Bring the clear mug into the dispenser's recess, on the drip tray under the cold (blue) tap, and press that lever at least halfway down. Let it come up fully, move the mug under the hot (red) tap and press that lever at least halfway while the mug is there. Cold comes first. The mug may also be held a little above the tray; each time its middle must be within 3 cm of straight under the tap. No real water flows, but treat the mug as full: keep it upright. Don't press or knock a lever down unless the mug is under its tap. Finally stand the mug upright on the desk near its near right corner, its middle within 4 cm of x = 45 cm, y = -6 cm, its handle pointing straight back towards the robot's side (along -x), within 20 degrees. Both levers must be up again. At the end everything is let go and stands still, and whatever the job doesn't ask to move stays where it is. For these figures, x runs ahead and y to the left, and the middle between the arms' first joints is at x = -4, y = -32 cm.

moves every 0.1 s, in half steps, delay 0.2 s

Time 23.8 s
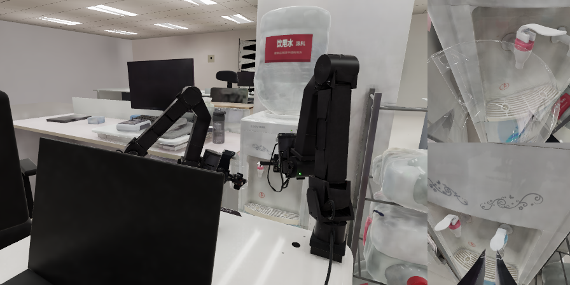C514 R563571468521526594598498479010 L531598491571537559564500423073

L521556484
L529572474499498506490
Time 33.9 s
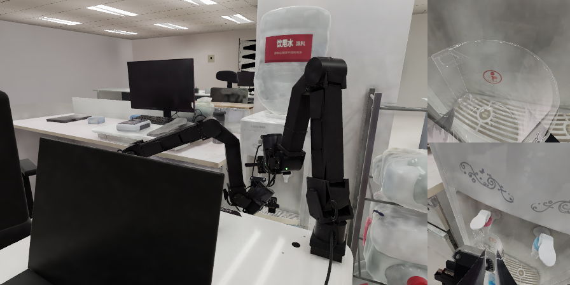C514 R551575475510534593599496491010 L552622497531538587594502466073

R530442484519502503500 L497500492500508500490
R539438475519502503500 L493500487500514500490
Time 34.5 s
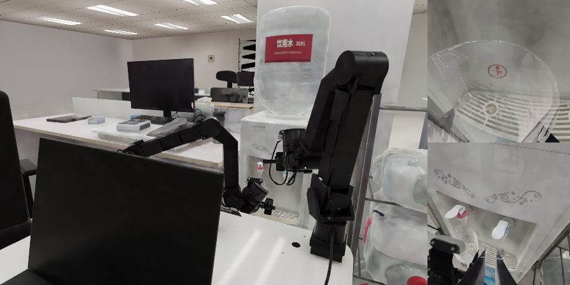C514 R564569463513533593599497487010 L549623495536539585592503460073

R530442486518502500500 L486492466499542497490
R507456504518500500500 L491488464500546496490
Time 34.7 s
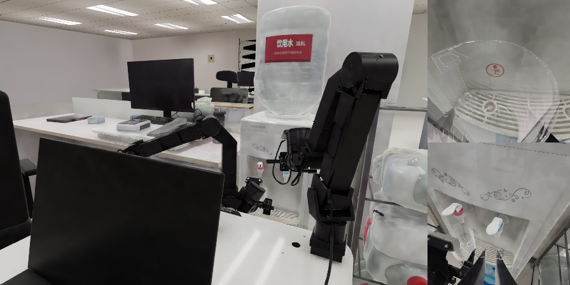C514 R567568459514533593599498486010 L548623493542539582589503454073

R498460513518498500500 L487478469500546496490
R501454516521500499500 L479472471500546496490
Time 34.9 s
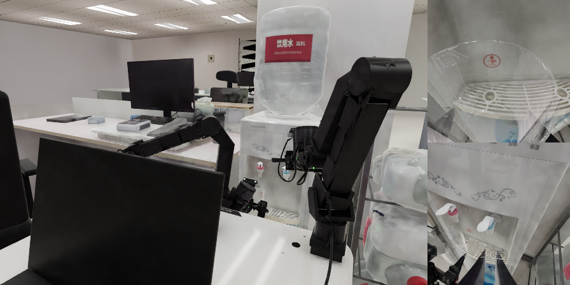C514 R569567457515534593599498485010 L546623489552540575582503442073

R501448516521500499500 L472452493500530496490
R503448517521500499500 L471436508501518494490
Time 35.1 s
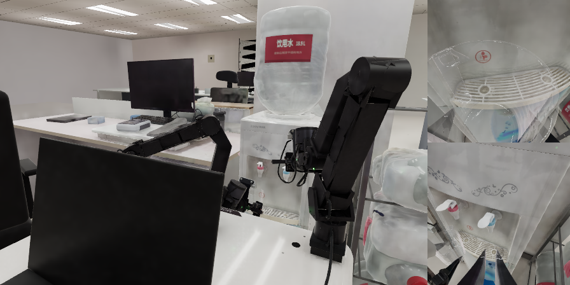C514 R569568457514535593599498486010 L543622486562541567572503431073

R502458514518500500500 L469428518501510494490
R502472510513500500500 L481456511500506496490
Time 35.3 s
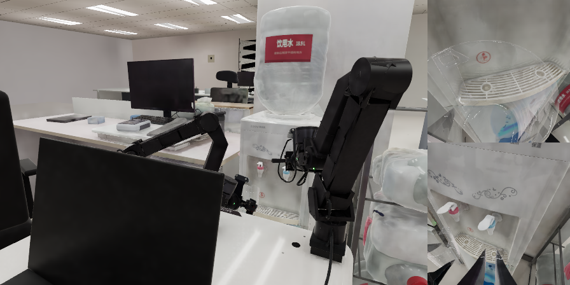C514 R569566457514532594599498486010 L539618485567541562567503425073

R499484506507500499500 L479458510
R501492503 L470450514
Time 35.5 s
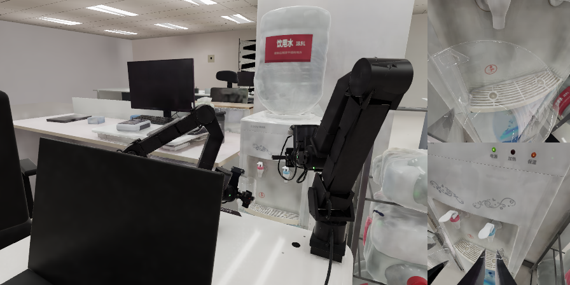C514 R569563458514528595599499486010 L536611488569539561566502425073

R499496502 L465438521
L477460515
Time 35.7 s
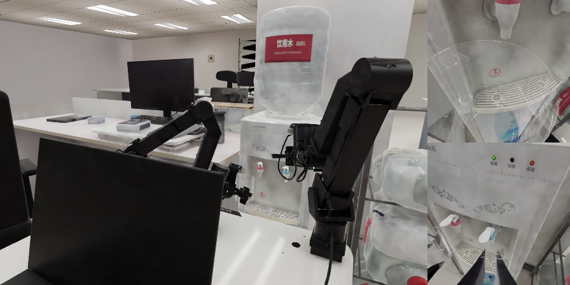C514 R569562458514527595599499486010 L534607488570539560565502424073

L477462511
L469454513
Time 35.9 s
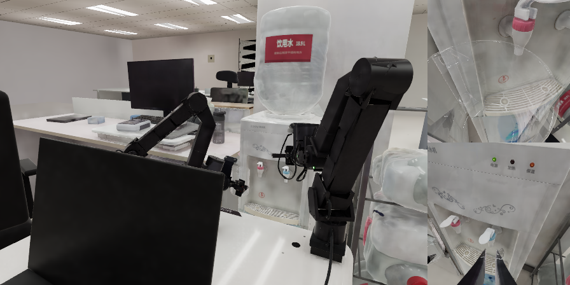C514 R569562459514526595599499486010 L530602491569539561566501425073

L462438521
L476464512
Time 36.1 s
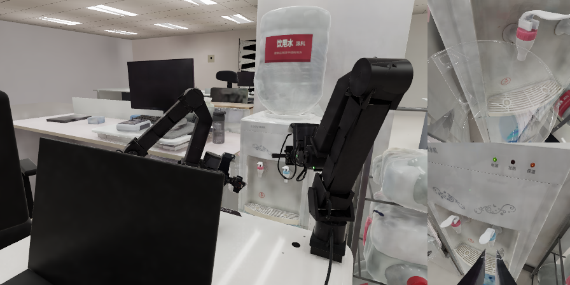C514 R569562459514526595599499486010 L528598492570539560565501424073

L479466512
L470460514
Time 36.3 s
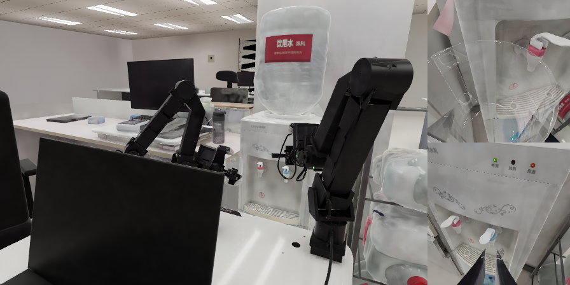C514 R569561459514526596599499486010 L524592495569538561566501425073

L462444523
L476468512
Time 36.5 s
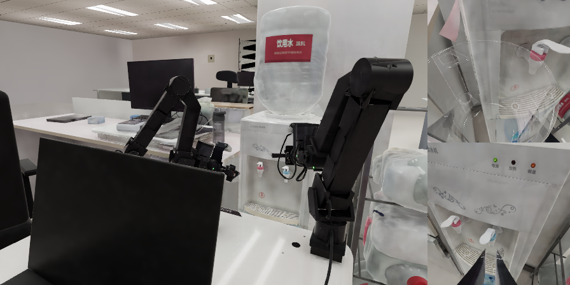C514 R569561459514526596599499486010 L522588496570539560565501424073

L479476521499498502490
L471472535498492504490
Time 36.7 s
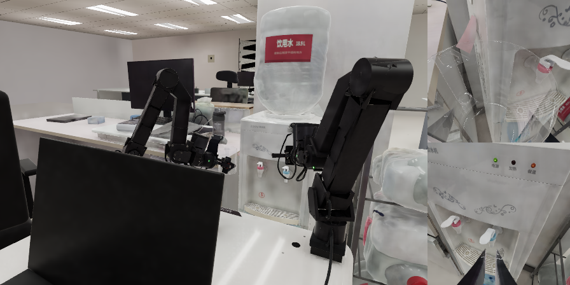C514 R569561459514526596599499486010 L518582499569538561566501425073

L466458550498488499490
L478478529497494501490
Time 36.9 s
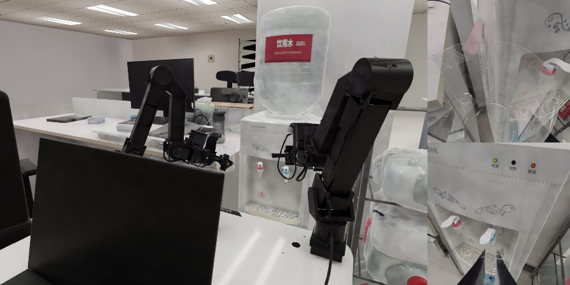C514 R569561459514526596599499486010 L516580501568538562567501426073

L487496536496490503490
L489498553496480503490
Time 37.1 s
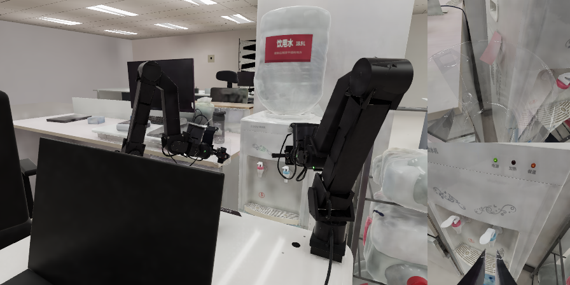C514 R569561459514526596599499486010 L513575506565537566571501430073

L488492563500476500490
L486498569498472499490
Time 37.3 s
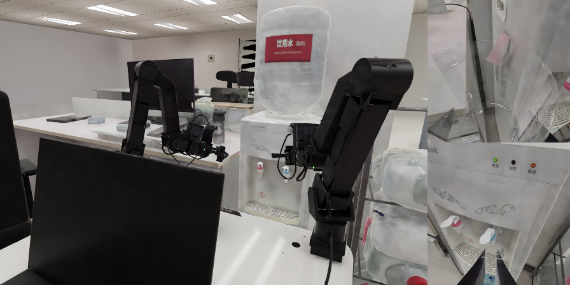C514 R569561459514526596599499486010 L512575510562539568573501432073

L487504574498468499490
L488506563498472499490
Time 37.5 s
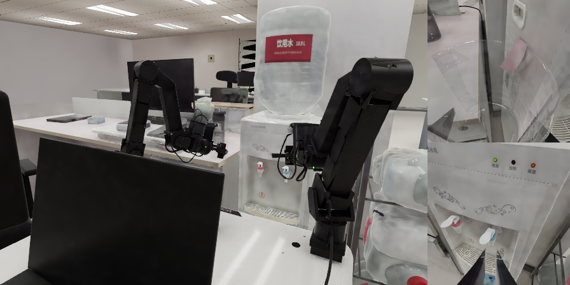C514 R569561459514526595599499486010 L511574516556538573579502439073

L488506563498472499490
L487506570498470499490
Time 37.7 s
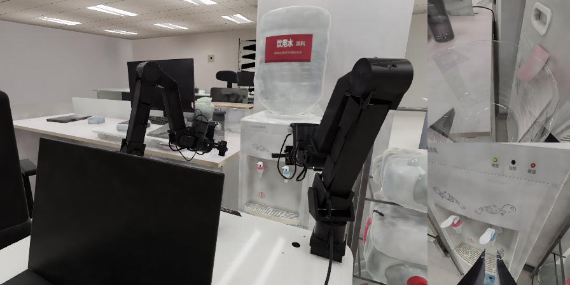C514 R569561459514526595599499486010 L510574523549538579585502447073

L488504563498472499490
L487510563498472499490
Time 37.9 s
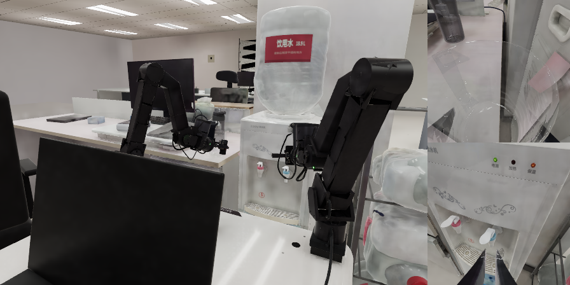C514 R569561459514526595599499486010 L509574530542538583589502454073

L487514570498470499490
L487514563497472501490
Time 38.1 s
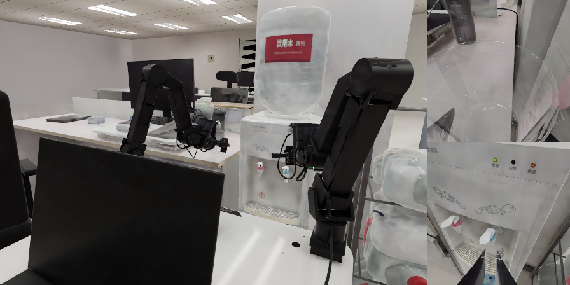C514 R569561459514526595599499486010 L509574536534538586593502462073

L488524555498476499490
L490536551498480499490
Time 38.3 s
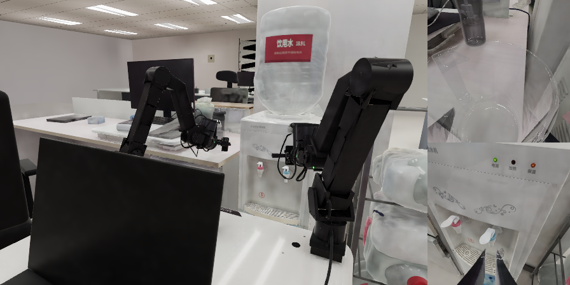C514 R569561459514526595599499486010 L508575543526538589596502471073

L492530534498486499490
L495518515498494499490
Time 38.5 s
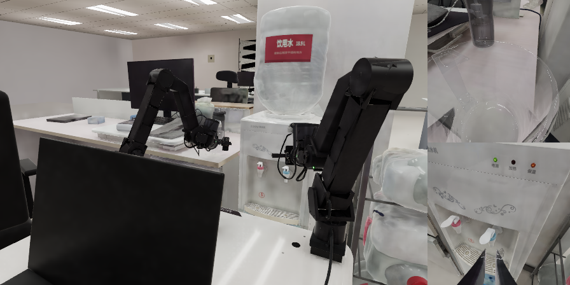C514 R569561459514526595599499486010 L507577548520538590597502478073

L499514506
L501516503
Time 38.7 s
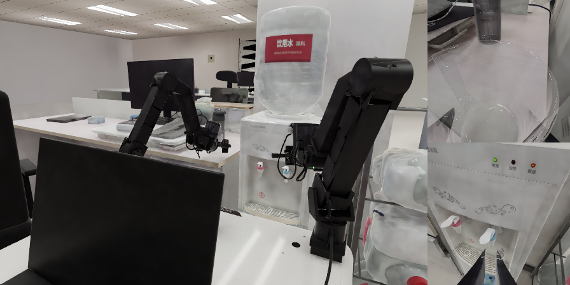C514 R569561459514526595599499486010 L506580551516539591598503482073

L504512502
L504504502502500496515
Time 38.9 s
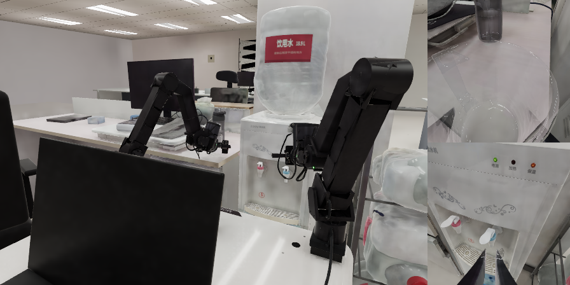C514 R569561459514526595599499486010 L506582551515540590598503482073

L504502502502500496515
L502502501501500498512
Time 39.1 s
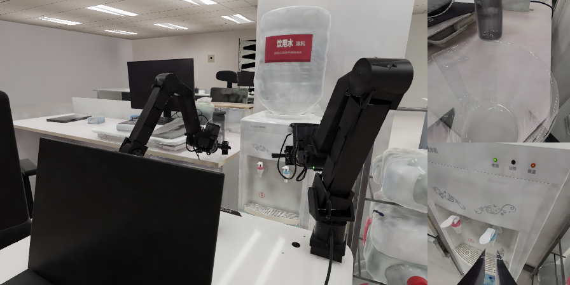C514 R569561459514526595599499486010 L506582551515540591598503482075

L499506502
L499506502
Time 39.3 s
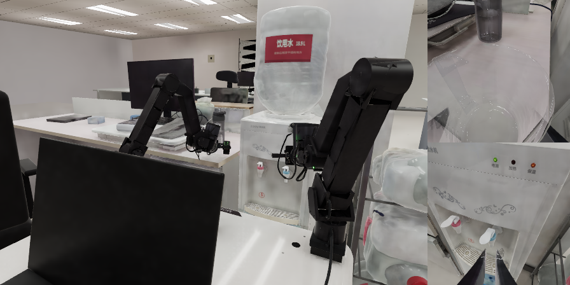C514 R569561459514526595599499486010 L506582552516539591598502482086

L500506500
L500504500
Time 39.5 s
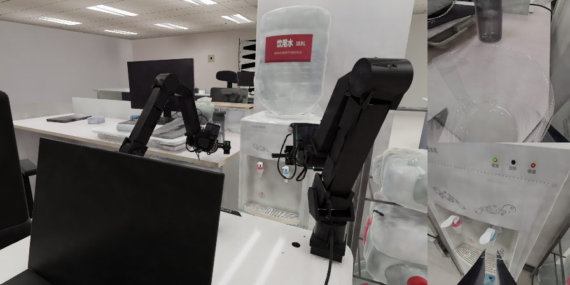C514 R569561459514526595599499486010 L506582552516538591598502482087

L500500500488500501500
L501498498477500502500
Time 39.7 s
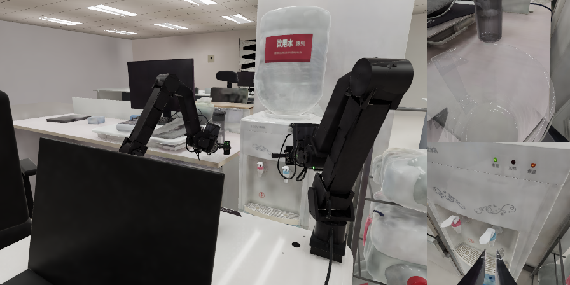C514 R569561459514526595599499486010 L506582552516539591598502482087

L501494498464500504500
L500496496456502507500
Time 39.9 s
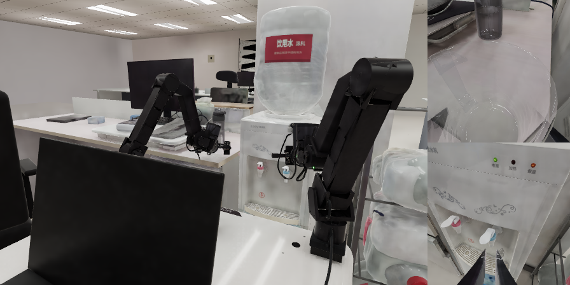C514 R569561459514526595599499486010 L506582552515542589598502482087

L496502491451502509500
L495504488450502511500
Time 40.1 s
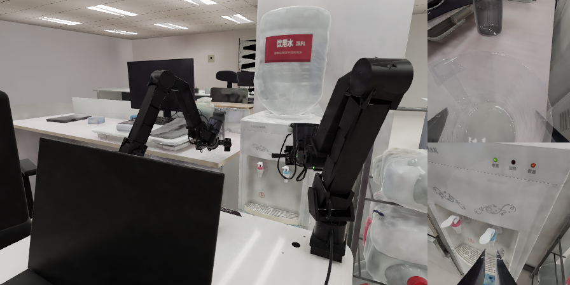C514 R569561459514526595599499486010 L507580552514551585598501483087

L494504486450502511500
L495502484449500508500
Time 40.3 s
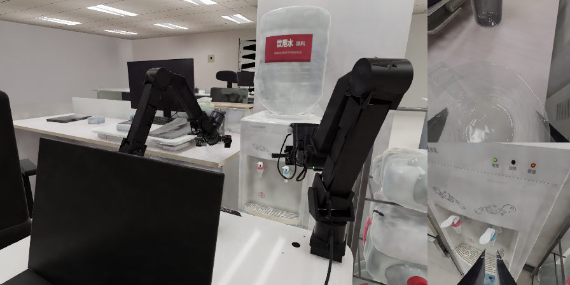C514 R569561459514526595599499486010 L507580553513563577598501482087

L494500486449500508500
L492502485451500509500
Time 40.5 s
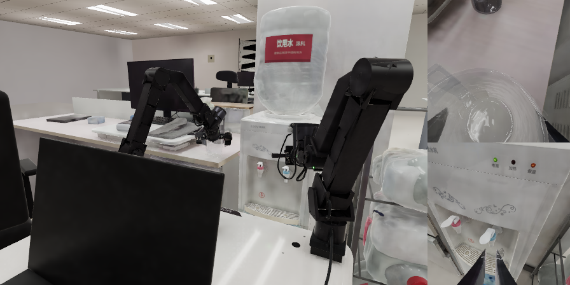C514 R569561459514526595599499486010 L507579553511573567598501482087

L490506479447502512500
L490504479447502512500
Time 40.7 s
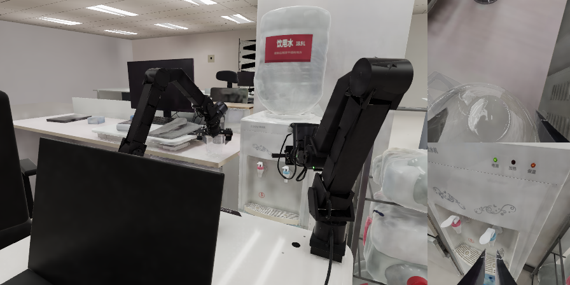C514 R569561459514526595599499486010 L507578553510582556598500482087

L490500479448500510500
L489500477448500510500
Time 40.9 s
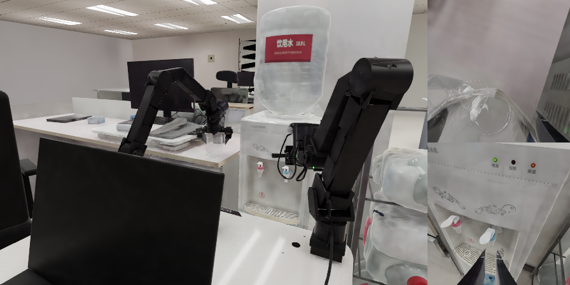C514 R569561459514526595599499486010 L507578553508589544598500482087

L490498475448500510500
L490496475448500510500
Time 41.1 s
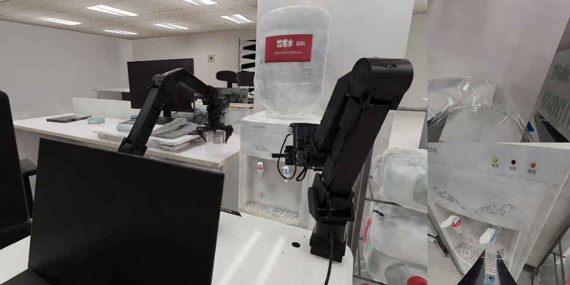C514 R569561459514526595599499486010 L507577553506595531598500482087

L488496474453500510500
L487496473455502509500
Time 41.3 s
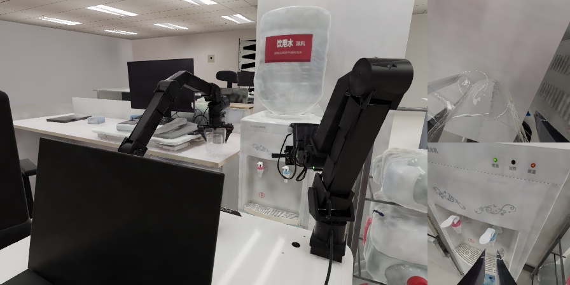C514 R569561459514526595599499486010 L508577554504598518598499482087

L487498473470502507500
L487500473481502506500
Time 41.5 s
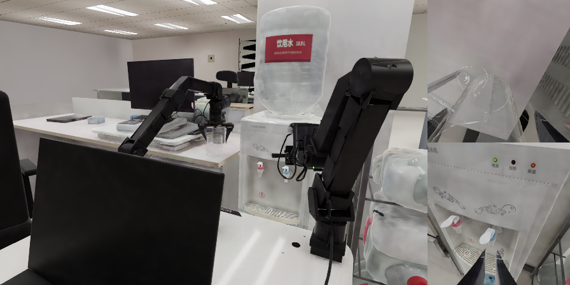C514 R569561459514526595599499486010 L508577554502600505599499483087

L493498483492502503500
L497498487
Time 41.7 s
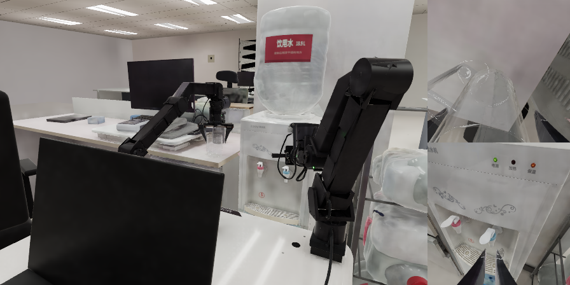C514 R569561459514526595599499486010 L507577552500600498599500483087

L496498489
L499492493
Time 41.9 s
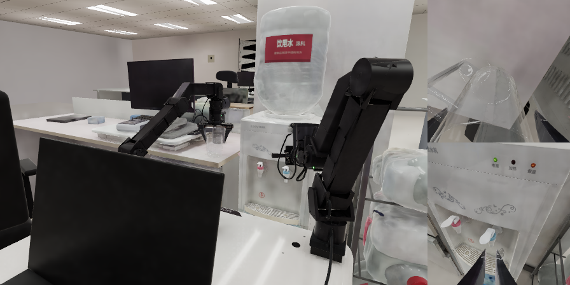C514 R569561459514526595599499486010 L506578552499600497599501483087

L499490493
L498494495
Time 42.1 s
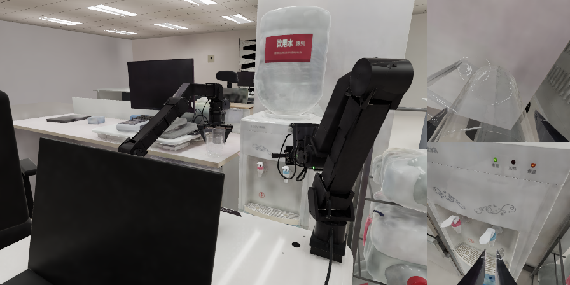C514 R569561459514526595599499486010 L506578551499600496598501483087

L497498496
hold
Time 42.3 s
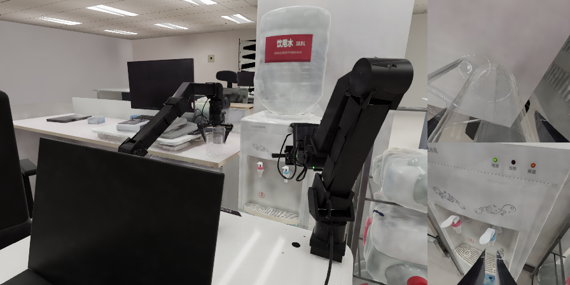C514 R569561459514526595599499486010 L506577551499600496598500482087

hold
hold
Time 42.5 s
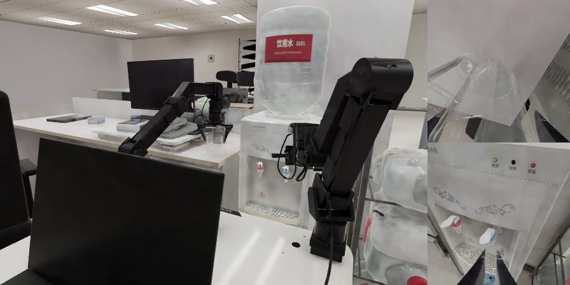C514 R569561459514526595599499486010 L506577550499600495598500482087

hold
L500500500500500500474
L502500501500500500474
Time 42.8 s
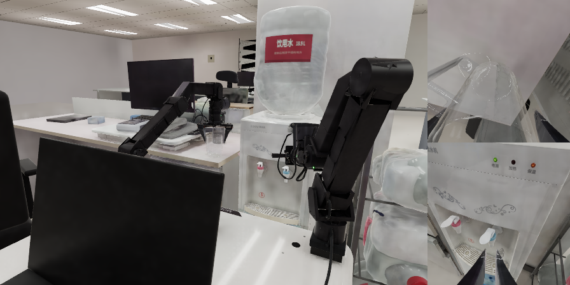C514 R569561459514526595599499486010 L506577550499600495598500482087

L500500500500500500484
L500500500500500500488
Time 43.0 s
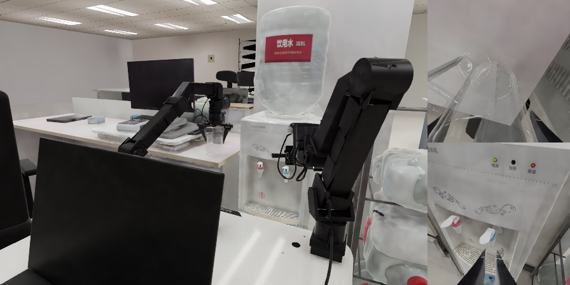C514 R569561459514526595599499486010 L506577550499600495598500482076

L500502500500500500488
L502500501500500500488
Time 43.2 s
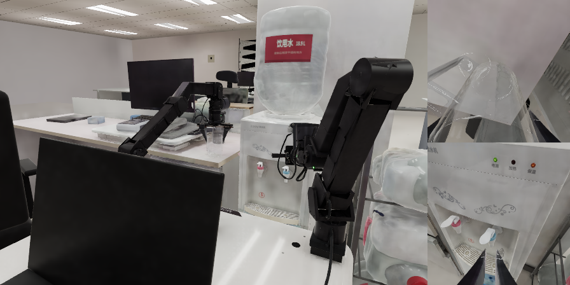C514 R569561459514526595599499486010 L506577550499600495598500482075

L502494501
L500490500
